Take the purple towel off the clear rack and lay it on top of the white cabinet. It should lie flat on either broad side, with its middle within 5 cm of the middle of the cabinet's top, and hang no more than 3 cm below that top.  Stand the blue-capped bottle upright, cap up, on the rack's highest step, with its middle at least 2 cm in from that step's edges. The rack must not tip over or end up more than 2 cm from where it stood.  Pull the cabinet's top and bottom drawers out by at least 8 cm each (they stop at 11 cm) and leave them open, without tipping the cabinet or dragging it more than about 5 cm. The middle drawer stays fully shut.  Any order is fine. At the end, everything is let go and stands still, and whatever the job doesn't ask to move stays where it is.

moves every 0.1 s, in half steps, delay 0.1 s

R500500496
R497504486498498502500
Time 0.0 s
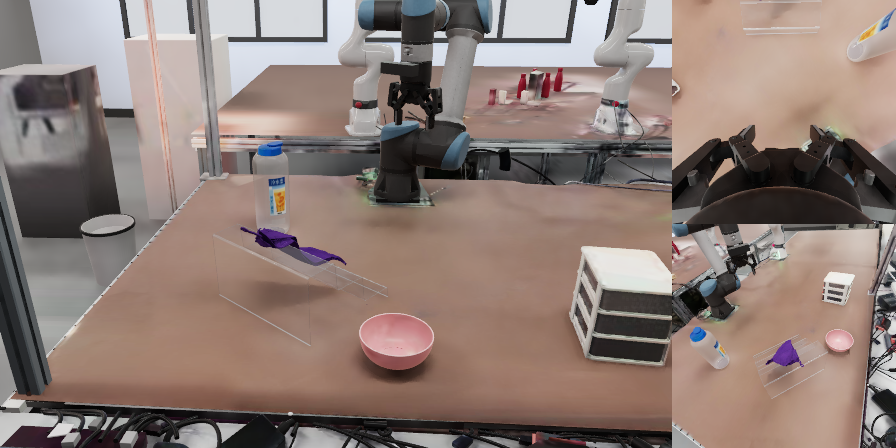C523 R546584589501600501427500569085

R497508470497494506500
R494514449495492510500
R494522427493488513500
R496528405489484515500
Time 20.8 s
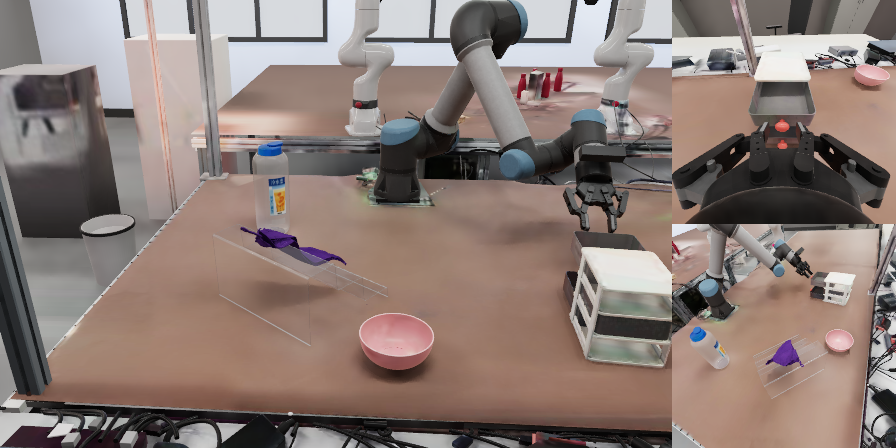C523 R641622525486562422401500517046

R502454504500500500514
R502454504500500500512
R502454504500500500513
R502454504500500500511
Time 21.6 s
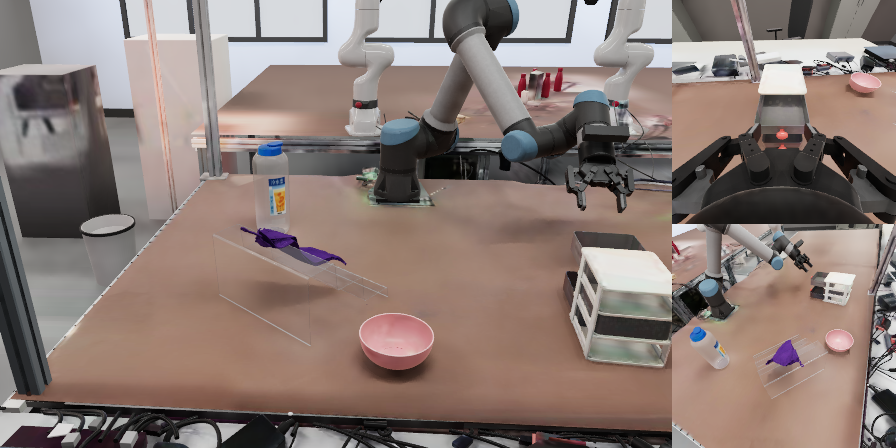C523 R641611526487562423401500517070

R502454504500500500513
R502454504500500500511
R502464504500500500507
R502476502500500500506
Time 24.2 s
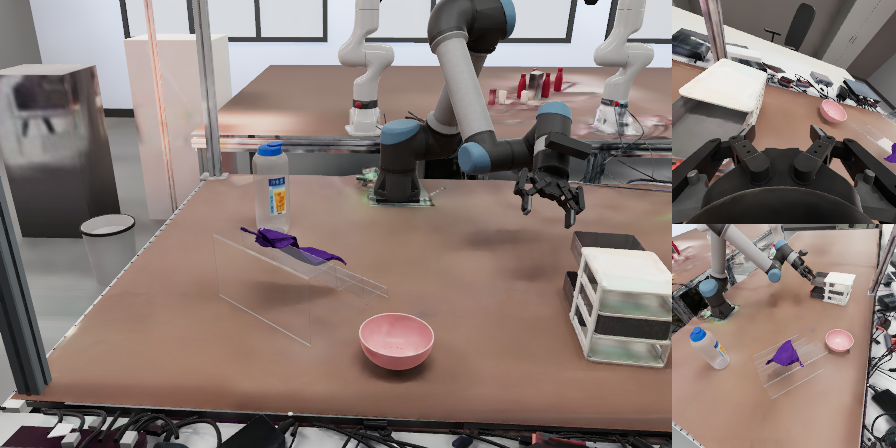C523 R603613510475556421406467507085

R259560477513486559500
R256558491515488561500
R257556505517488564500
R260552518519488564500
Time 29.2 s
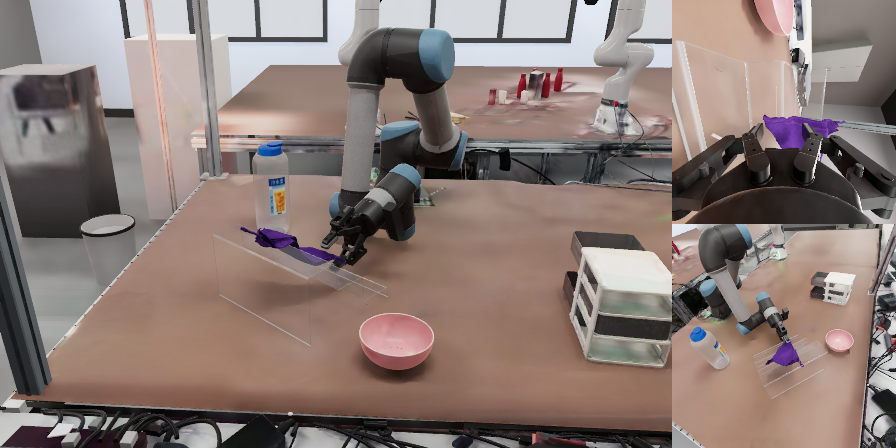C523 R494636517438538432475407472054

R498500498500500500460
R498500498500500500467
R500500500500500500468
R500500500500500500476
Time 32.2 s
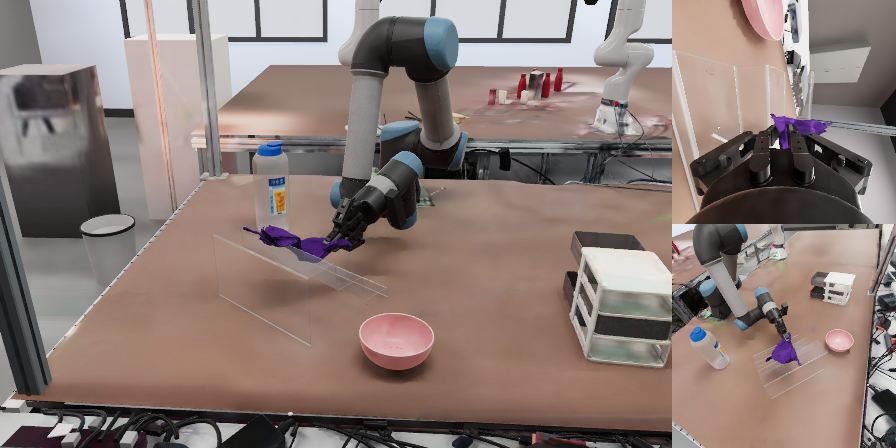C523 R495627517439539431475408471014

R518342479511482493490
R525320488511480493490
R534308501511478493490
R541306516511478491490
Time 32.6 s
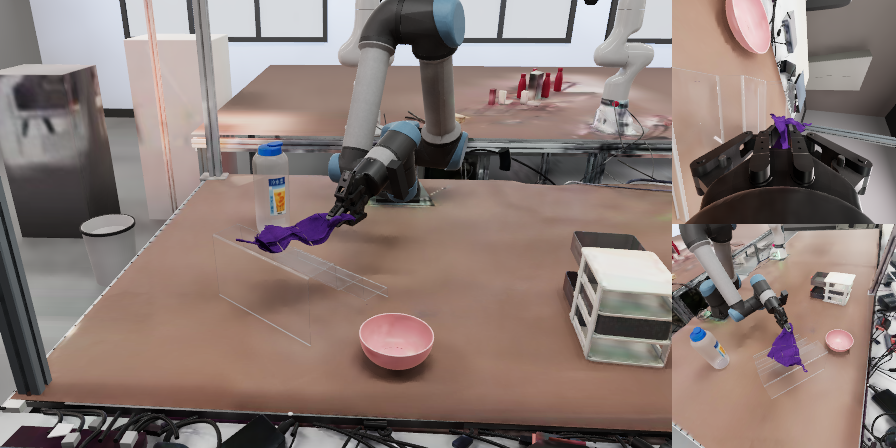C523 R497610514445543429475410465014

R548314528511480491490
R549332536509482493490
R545360540509484493490
R535396533506488495490
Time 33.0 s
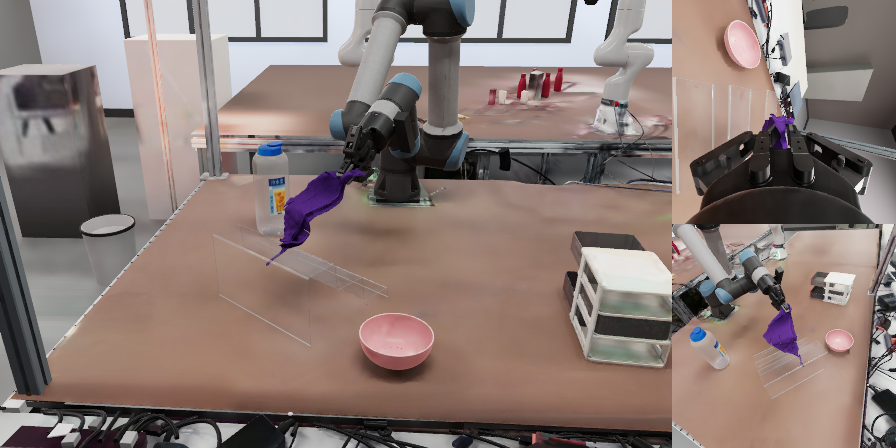C523 R503588517453548426475412459014

R522432524504492496490
R513460513
R505478506
R500488502
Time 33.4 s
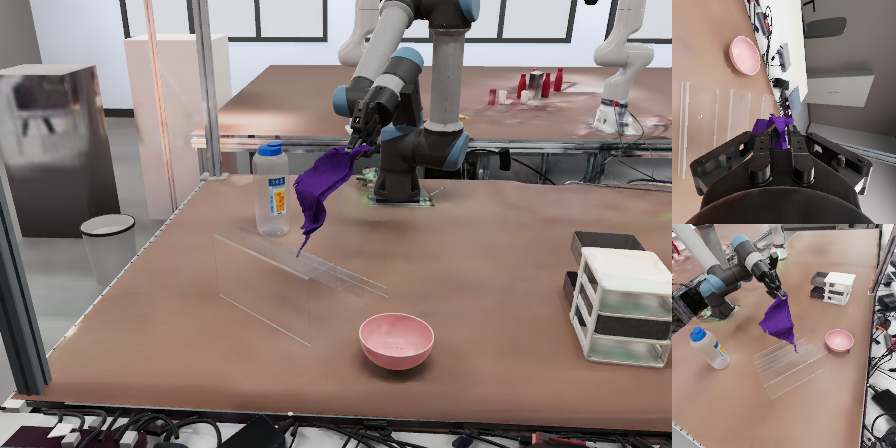C523 R506578520456550425475414456014

R498494500
R498496498
R498498498
hold
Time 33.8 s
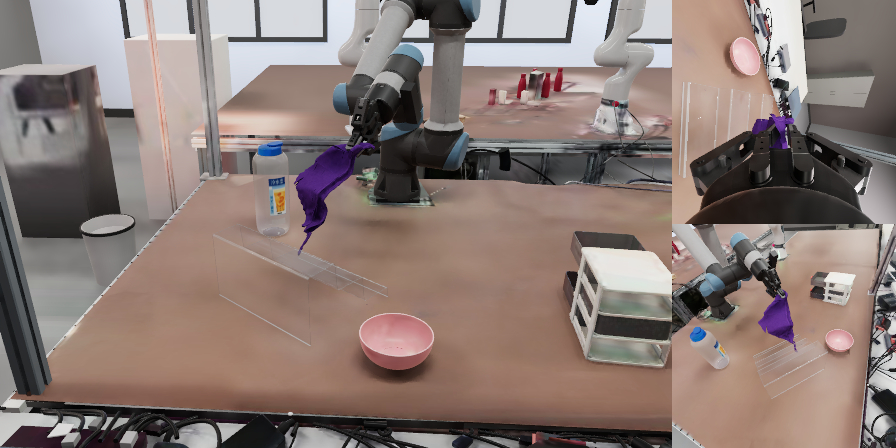C523 R507577520457551425475414456014

hold
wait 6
R503500490
R517494467500496500490
R538486431500492500490
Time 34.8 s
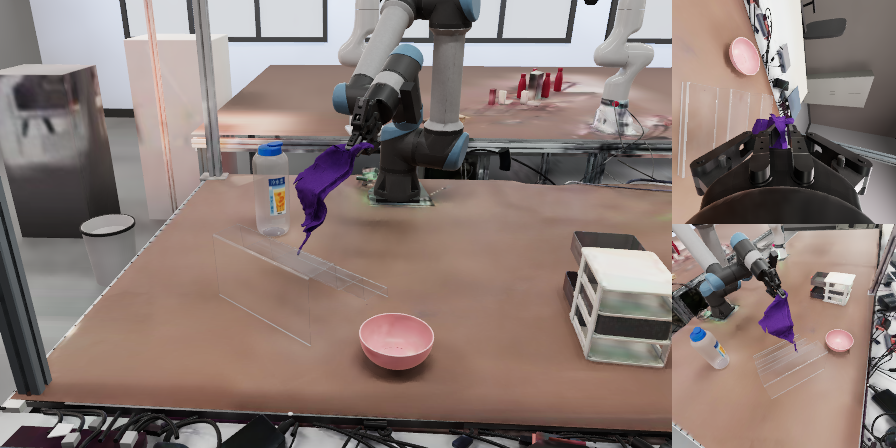C523 R506577520457551425475414456014

R570480388500486502490
R606474342498480502490
R649472306498476502490
R628478340498480500490
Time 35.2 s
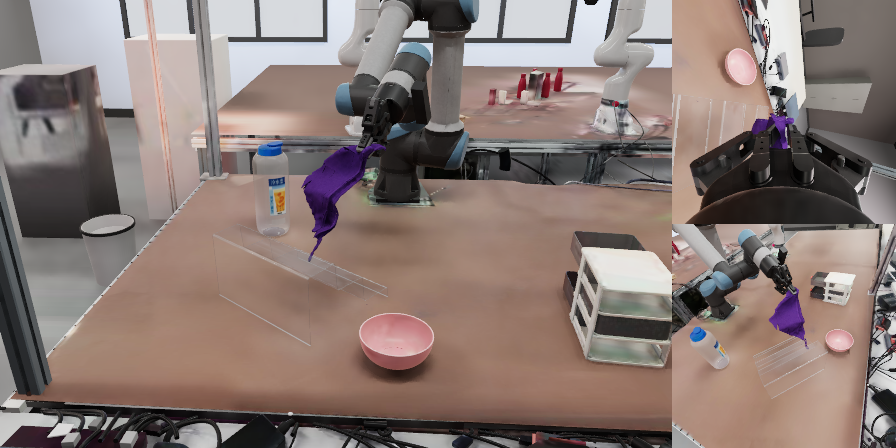C523 R513575508460550423478413455014

R666480324500476500490
R709486311500474500490
R676490348500478500490
R725496335500476500490
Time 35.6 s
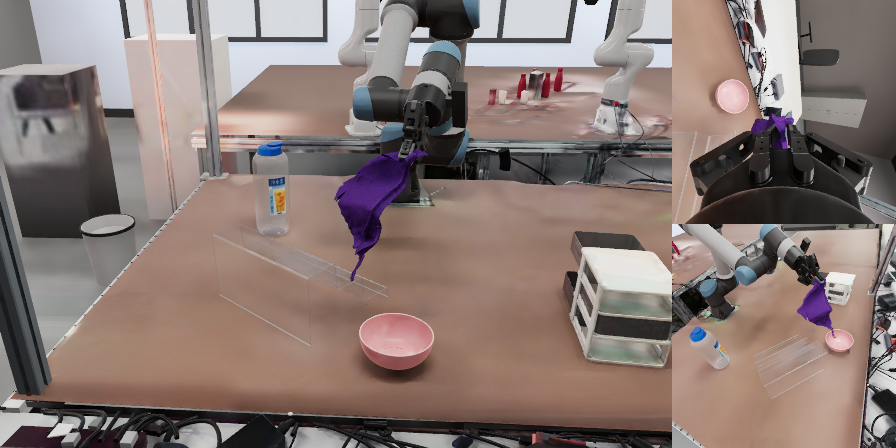C523 R532572486468550419482413454014

R673498380500482500490
R726504369498478500490
R777510365498474500490
R734512394498478500490
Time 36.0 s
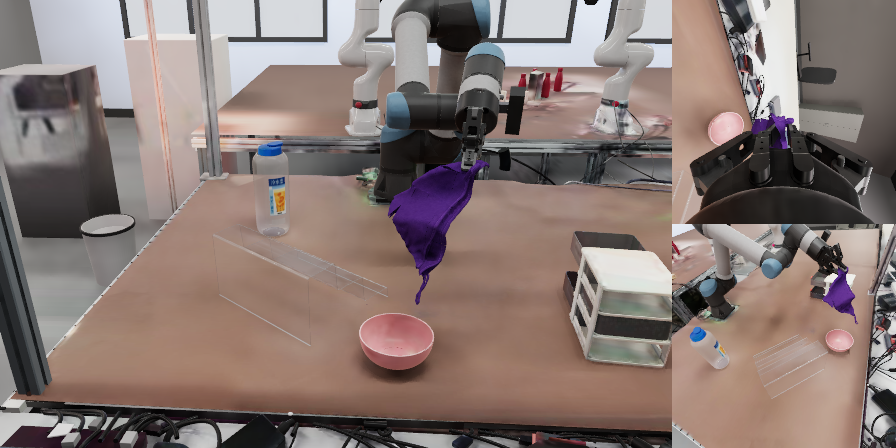C523 R556572469476549416487413453014

R778518397498474500490
R709516432498482500490
R748522437498480500490
R776528447498478500490
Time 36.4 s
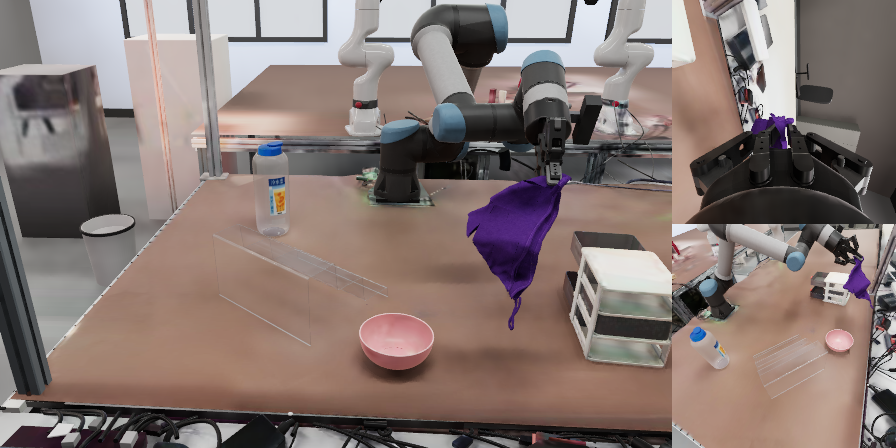C523 R587573456484548414491412452014

R726524463500482500490
R741528473498480500490
R732530486498482500490
R715528494498484500490
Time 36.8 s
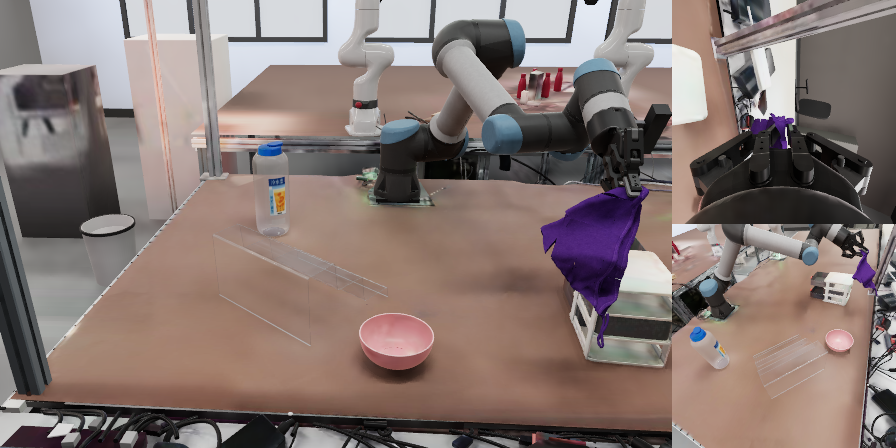C523 R616576450491548413495412453014

R677524501500486500490
R620518504500490500490
R572512504
R538508503
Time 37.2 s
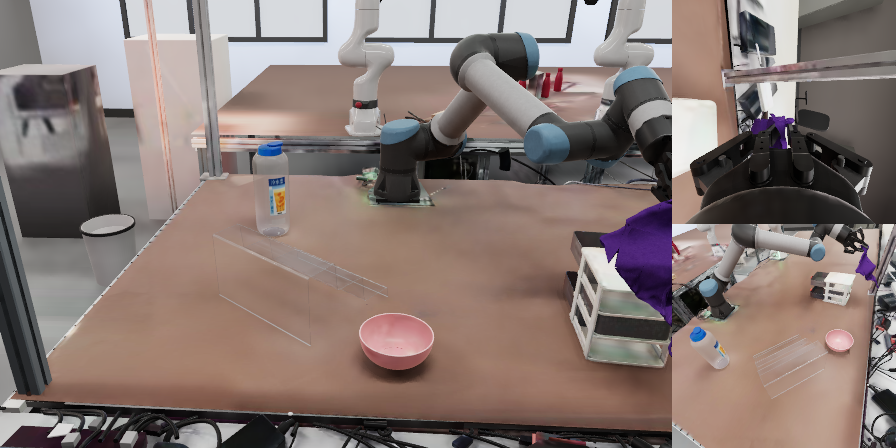C523 R637579450496547412498412453014

R520504502
R510504501
R506502501
hold
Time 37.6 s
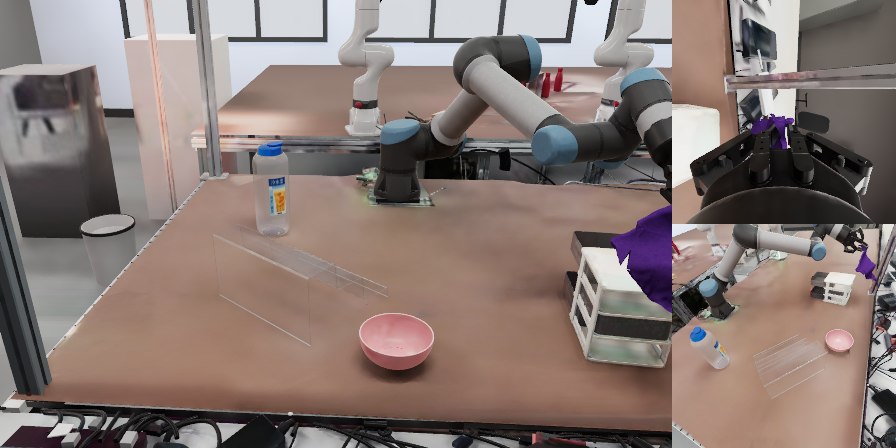C523 R641580450498547412499412453014

hold
hold
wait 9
R503514514506500501490
R512552551518500500490
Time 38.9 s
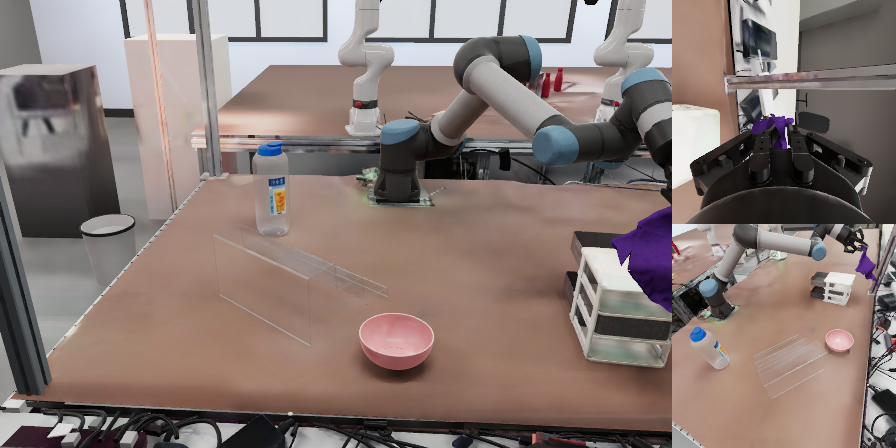C523 R641580450497547412499412453014

R519602606536498499490
R524648667554498497490
R522678715566498498490
R516644682554500499490
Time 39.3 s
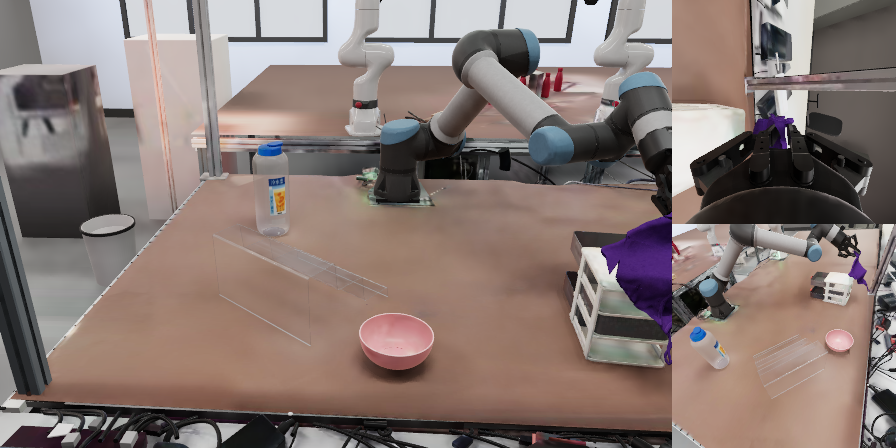C523 R642591460498558419499419442014

R508636687552502498490
R503606655542502500490
R502572613530502501490
R502544574518500500490
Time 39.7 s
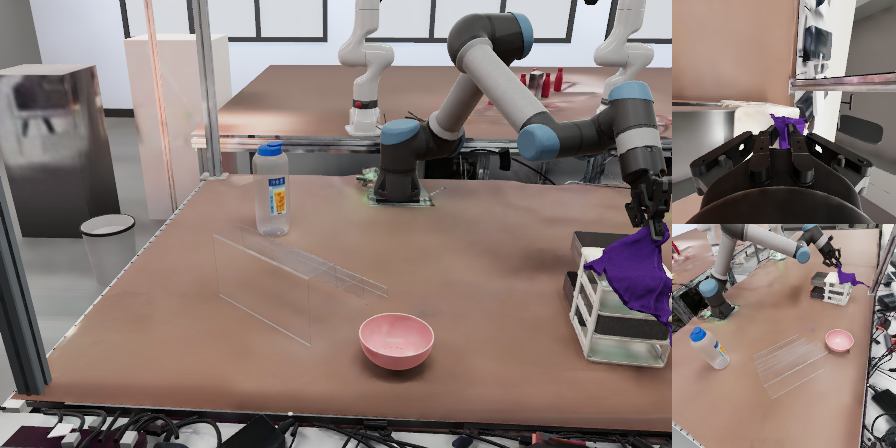C523 R643608482498575434498434425014

R502522542510500501490
R502508522
R503502512
R503500506
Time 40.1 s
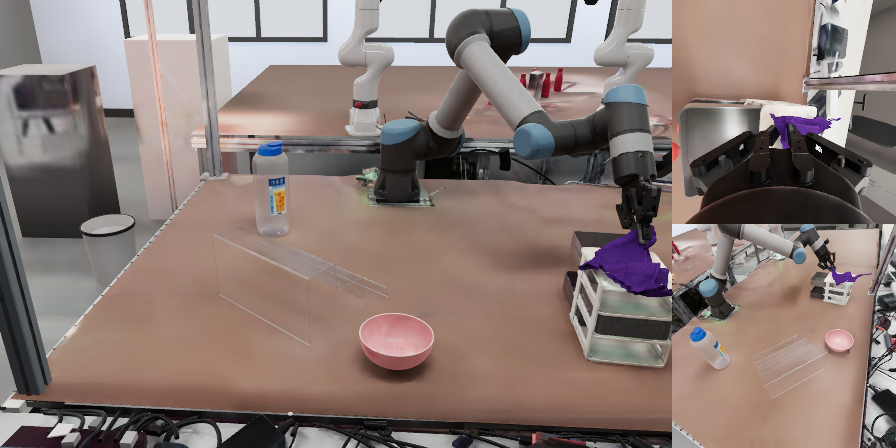C523 R643612489497579438498438421014

R504498504
R504498502
hold
hold
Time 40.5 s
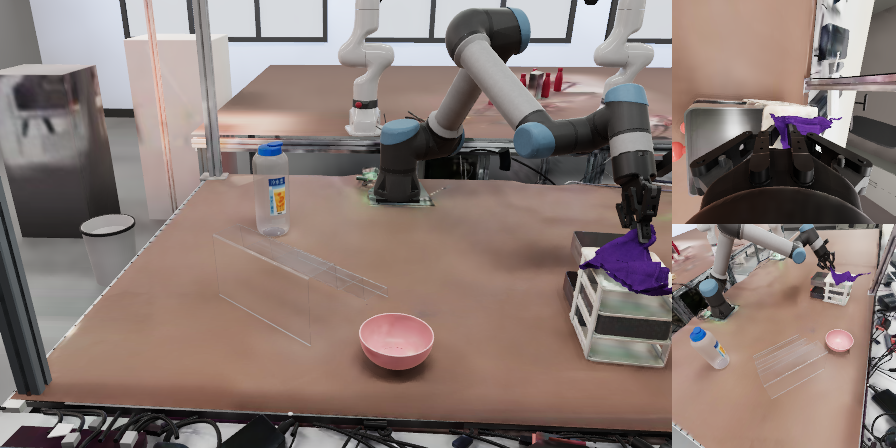C523 R644612489497579439498439421014

hold
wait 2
R498500498500500500540
R498500498500500500540
R498500498500500500540
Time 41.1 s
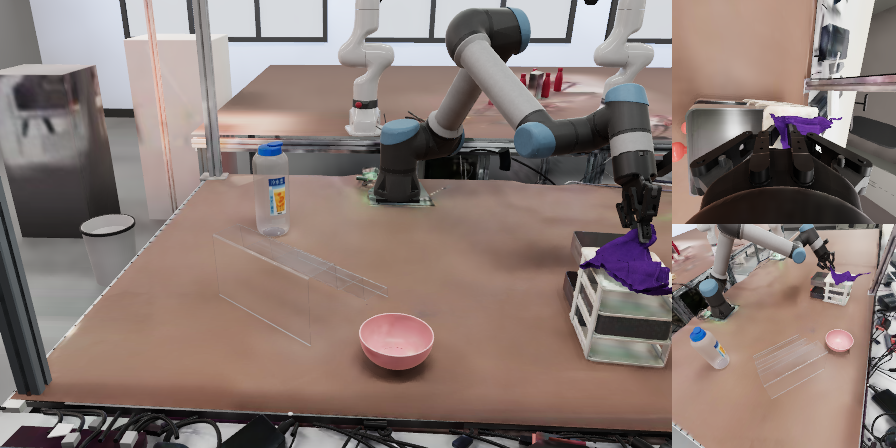C523 R644612490497579439498439421014

R498500498500500500540
R498500498500500500537
R498500498500500500523
R500500498500500500509
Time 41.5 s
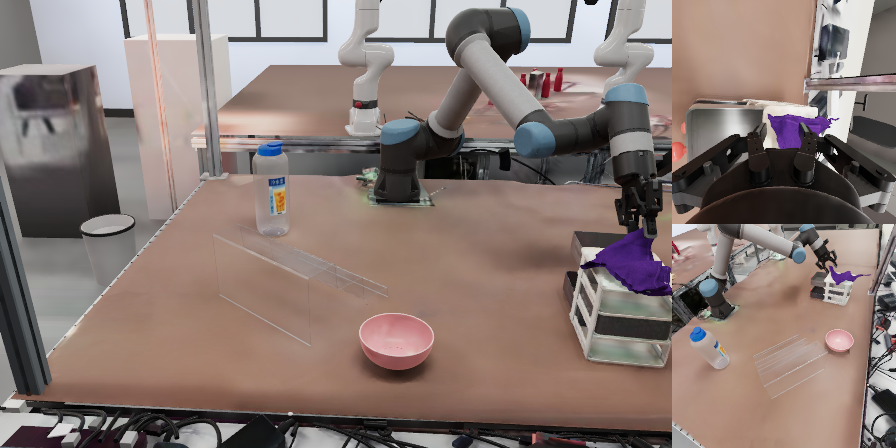C523 R644612489497579439498439421053

R500500500500500500505
hold
hold
hold
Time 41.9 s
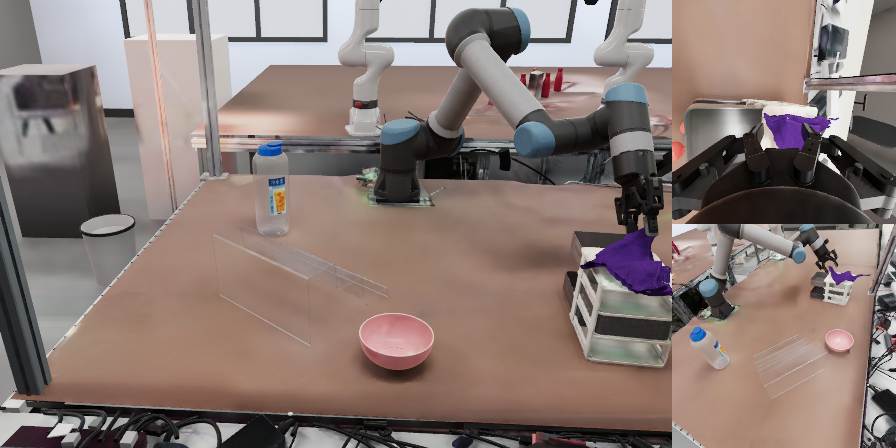C523 R644612489497579439498439421060

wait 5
R500490500500500500505
R500480500500500500505
R500468500500500500510
R500456500500500498510
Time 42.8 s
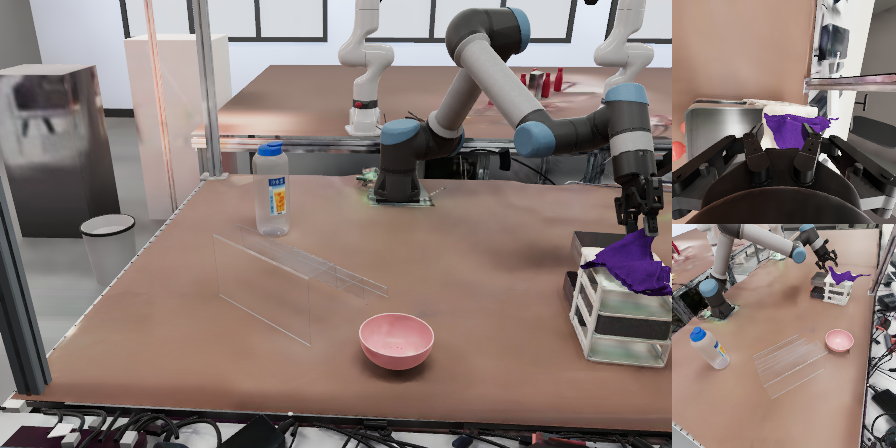C523 R644612489497579439498439421061

R500450500498500498512
R500446500498500498510
R500446498498500500512
R500444498498500500511
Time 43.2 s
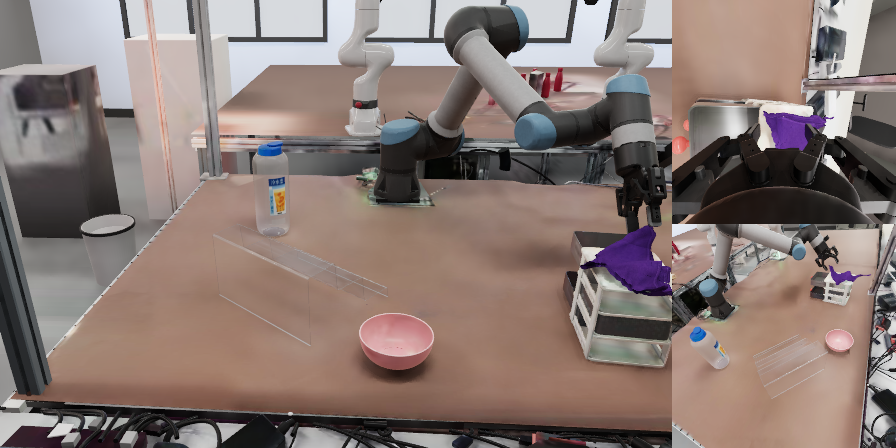C523 R644607490498579439498439421072

R500444498498500500511
R500444498498500500510
R500454498498500500506
R500466498498500500505
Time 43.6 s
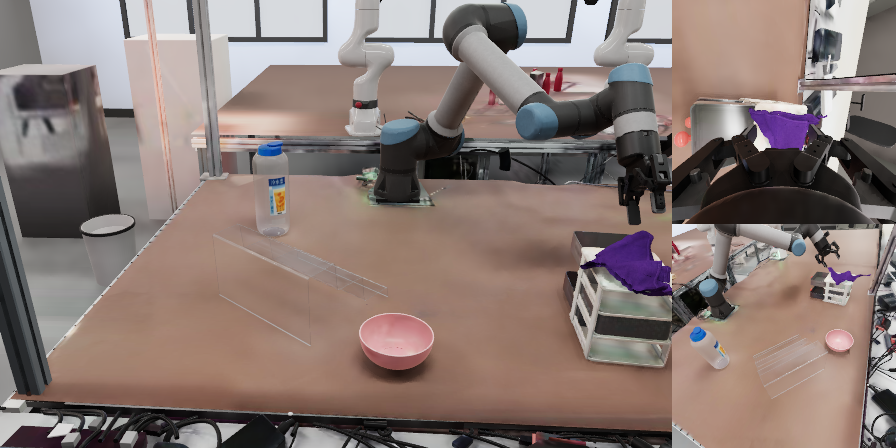C523 R644602489498579439498439421082

R500476498
R500482498
R500486498
R500488500
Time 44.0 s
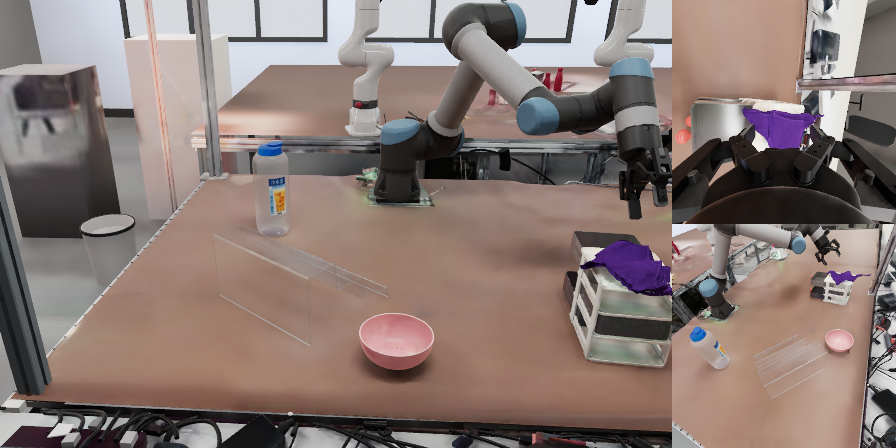C523 R644600489498579439498439421085

R500490500
R500492500
R500496500
hold
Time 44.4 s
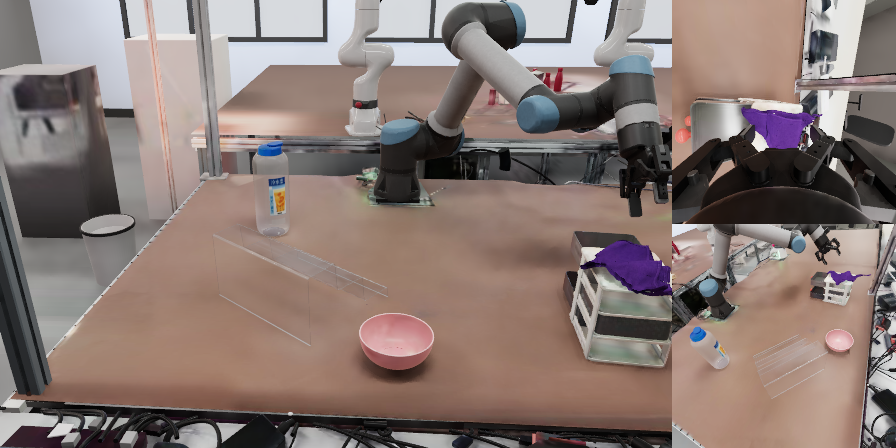C523 R644598489498579438498438421085

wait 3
R490500497502502500500
R461498491502506498500
R411492480504514496500
R352484469507524493500
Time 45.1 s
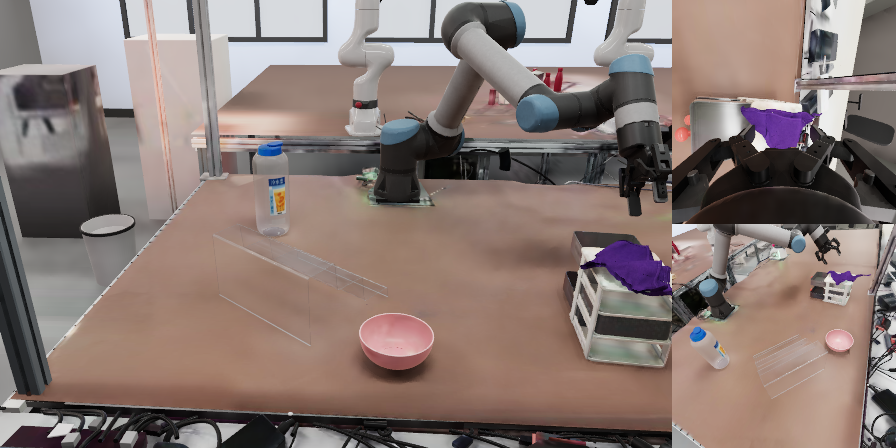C523 R642598489497579439497439421085

R286480466511534489500
R226474468513544487500
R271480478511536489500
R232478491511544485500
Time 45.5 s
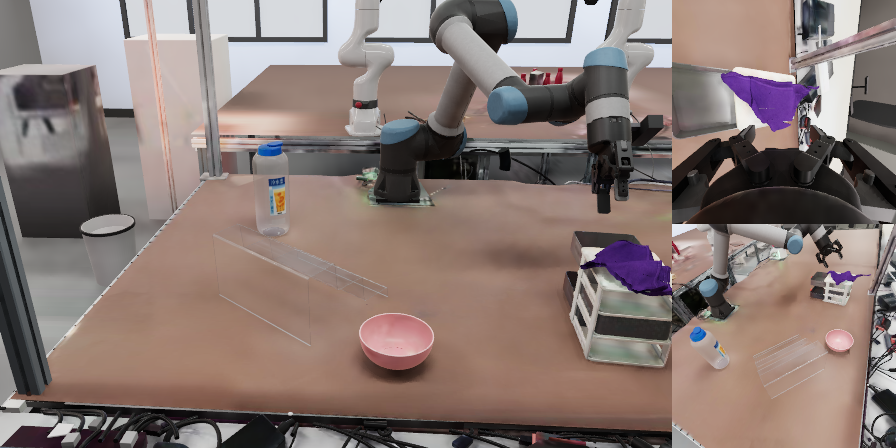C523 R620595485493581442485441420085

R299486499509532489500
R246482512511542485500
R192478536512552481500
R242484534509546485500
